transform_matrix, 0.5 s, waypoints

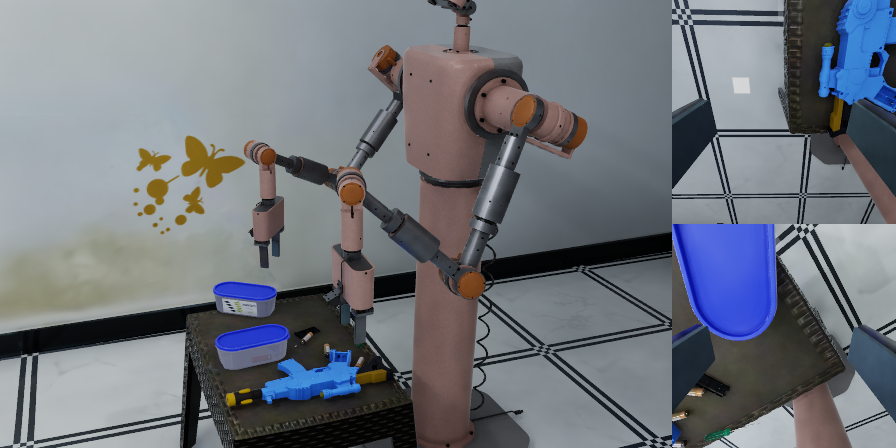R 466 -177 144, 0 0 -100, -59 -81 0, 78. L 448 419 221, -2 -1 -100, -1 -100 1, 78. Camera 934 1684 941, -32 -88 -34, -94 34 0
right matrix: 0.808 -0.589 0.000 0.466 -0.589 -0.808 0.001 -0.177 -0.001 -0.001 -1.000 0.144; gripper: 0.078
left matrix: 1.000 -0.006 -0.016 0.448 -0.006 -1.000 -0.011 0.419 -0.016 0.011 -1.000 0.221; gripper: 0.078

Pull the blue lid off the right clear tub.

right matrix: 0.810 -0.587 0.001 0.467 -0.587 -0.810 0.002 -0.176 -0.001 -0.002 -1.000 0.131
